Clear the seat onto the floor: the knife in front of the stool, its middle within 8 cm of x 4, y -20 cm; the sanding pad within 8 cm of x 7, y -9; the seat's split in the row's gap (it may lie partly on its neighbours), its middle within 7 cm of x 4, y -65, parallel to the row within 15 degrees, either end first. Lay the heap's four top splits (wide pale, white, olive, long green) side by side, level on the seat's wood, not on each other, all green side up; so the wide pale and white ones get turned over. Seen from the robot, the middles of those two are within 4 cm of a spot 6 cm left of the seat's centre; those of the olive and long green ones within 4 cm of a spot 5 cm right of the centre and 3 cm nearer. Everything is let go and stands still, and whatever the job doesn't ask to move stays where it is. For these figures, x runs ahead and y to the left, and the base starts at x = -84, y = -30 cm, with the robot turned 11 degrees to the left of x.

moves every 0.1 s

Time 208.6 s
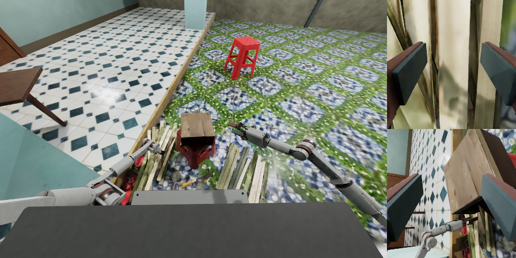C552 R555642363443541572549587489056e665624247 L435753378506597524597500477052e407641281 E500552

L501504500
L501504500
L500504500
L500504500
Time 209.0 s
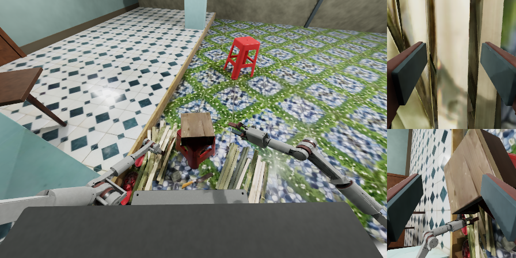C552 R555642363443541572549587489056e665624247 L435755378506597524597500477052e408641281 E500552

L500505500
L500505500
L500504500
L500504501
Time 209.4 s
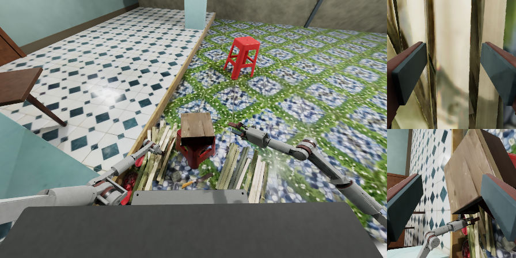C552 R555642363443541572549587489056e665624247 L435757378506597524597500477052e408640282 E500552

L500504501
L500504500
L500503500
hold
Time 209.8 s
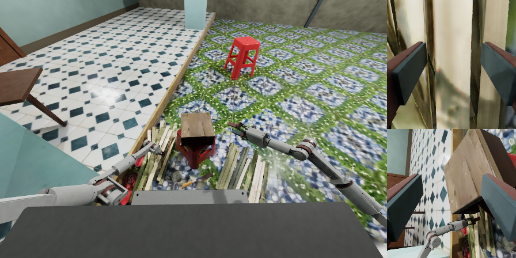C552 R555642363443541572549587489056e665624247 L435758378506597524597500477052e409640283 E500552

hold
hold
hold
L500501500500500499464
L500501500500500499464
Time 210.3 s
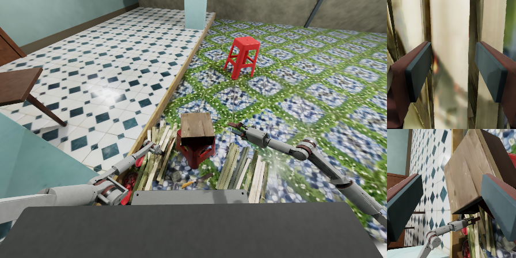C552 R555642363443541572549587489056e665624247 L436758378507597524597499477038e409640283 E500552

L500501500500500500475
L500500500500500500483
L500500500500500500483
L500501499500500500483
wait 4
L502477501
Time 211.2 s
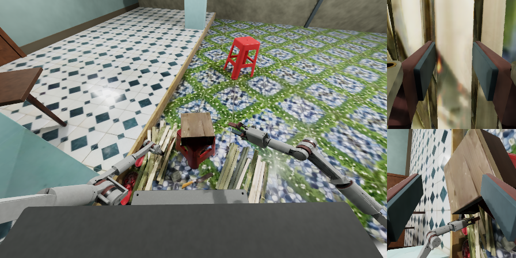C552 R555642363443541572549587489056e665624247 L436756378507597524597499477034e408640283 E500552

L504453503500500499490
L506448503499500493490
L507450502497500487490
L505458503496499484490
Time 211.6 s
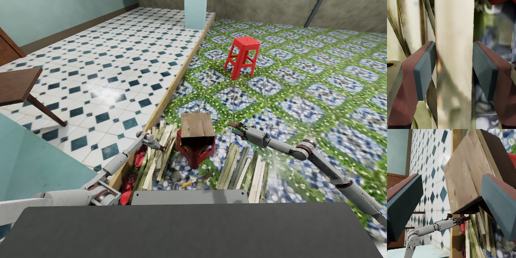C552 R555642363443541572549587489056e665624247 L439737378517596521597489476034e402642278 E500552

L505465503496499483490
L504467502496500483490
L504466503497499482490
L504467503496499482490
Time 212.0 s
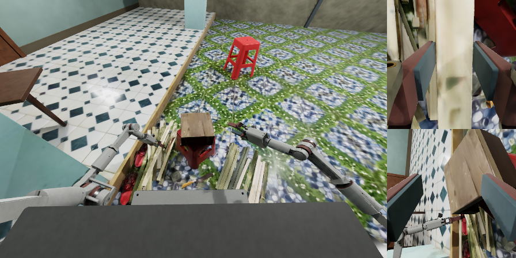C552 R555642363443541572549587489056e665624247 L442721378545588515588458479034e395640280 E500552

L504467502496500482490
L505466503496499482490
L504467502495499482490
L504467502496499482490
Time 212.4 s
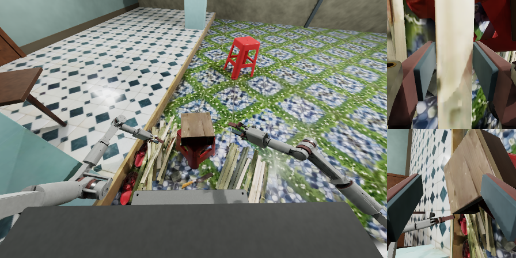C552 R555642363443541572549587489056e665624247 L445706379568573509573434482034e391637284 E500552

L505466503496499482490
L506467502495499482490
L506466503496499482490
L508467501496500482490
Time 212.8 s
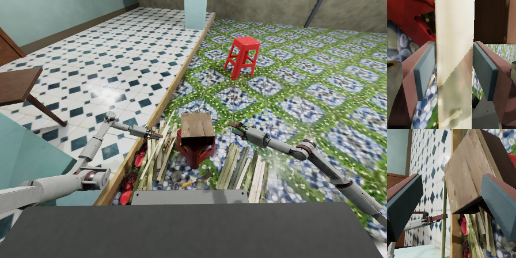C552 R555642363443541572549587489056e665624247 L448692379585552506553416487034e390633289 E500552

L511468500495500482490
L516470499495499482490
L519471497496499482490
L524473495496500482490
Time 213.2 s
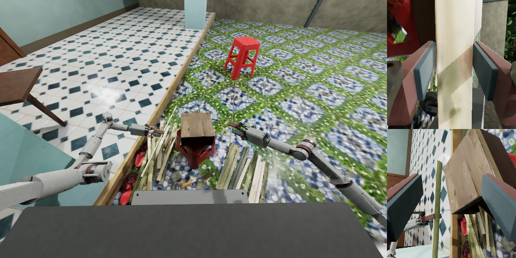C552 R555642363443541572549587489056e665624247 L455679377596528503528404493034e392631293 E500552

L528474494495500482490
L530474494495499482490
L530475493496499482490
L530476492496500481490
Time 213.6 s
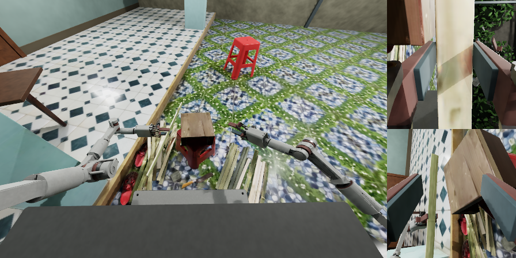C552 R555642363443541572549587489056e665624247 L467669375600501503501400499034e399630295 E500552

L530475493495500481490
L530474494495500482490
L531475493495500482490
L518485496497500489490
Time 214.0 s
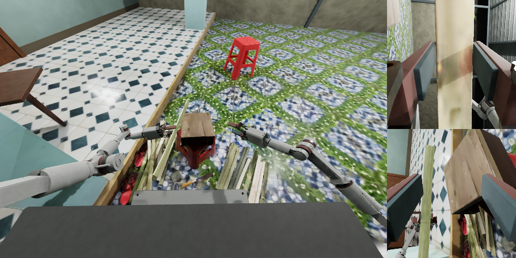C552 R555642363443541572549587489056e665624247 L479659372597476504476403506034e405627299 E500552

L505496499
hold
hold
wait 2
R496503501e495505501
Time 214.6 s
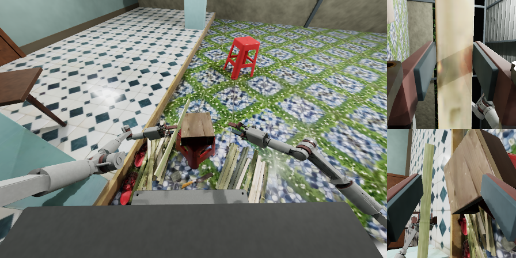C552 R555642363443541572549587489056e664625247 L480658372597475504474404506034e406626300 E500552

R484509504501501502500e485515502
R467517506501502505500e471527504
R450525504500502507500e457535504
R435527500501501508500e444540502
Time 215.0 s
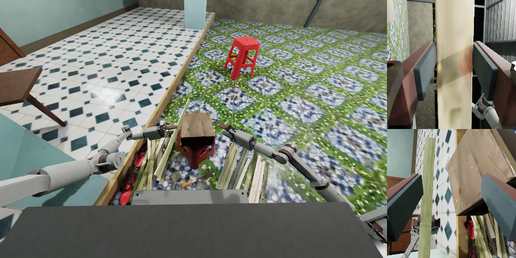C552 R543649366443537574544589489056e654634248 L480658372597475504474404506034e406626300 E500552

R422526495501500508500e434541498
R414522488501500508500e428537495
R411514483501500509500e427531492
R414506479501499508500e430524489
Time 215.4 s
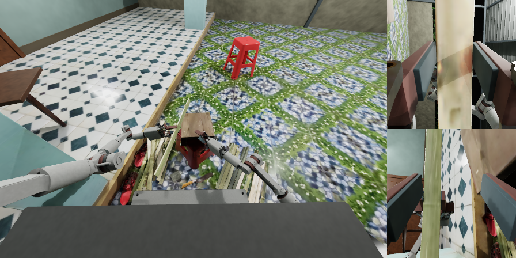C552 R505658360440527575532594492056e623650246 L480658372597475504474404506034e406626300 E500552

R423500479502498507500e439516488
R440496481502498506500e453510490
R464497488500499503500e472505493
R486499495e488502498
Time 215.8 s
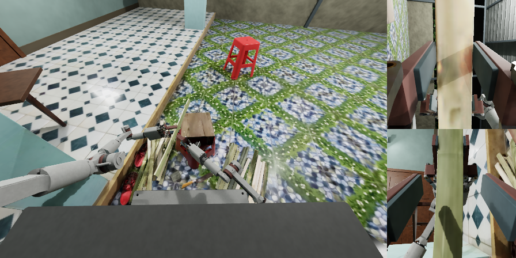C552 R483656353436522574526596494056e605654242 L480658372597475504474404506034e406626300 E500552

R497500499
hold
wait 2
R497501501
R494502502
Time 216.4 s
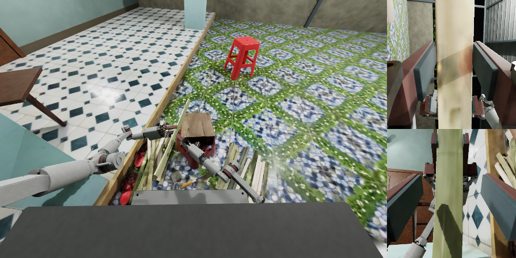C552 R483657353436522574526596494056e604654242 L480658372597475504474404506034e406626300 E500552

R494502502
R494502501
R495502501499500501500
R496501501
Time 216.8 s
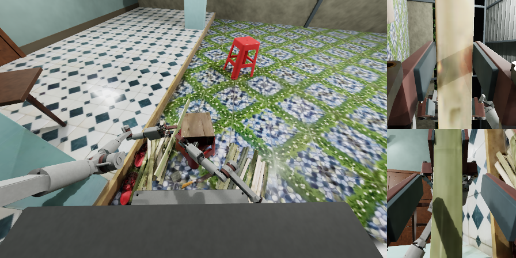C552 R481658354436522574526596493056e602654242 L480658372597475504474404506034e406626300 E500552

R496501501
R496502501
R496502501
R496501501
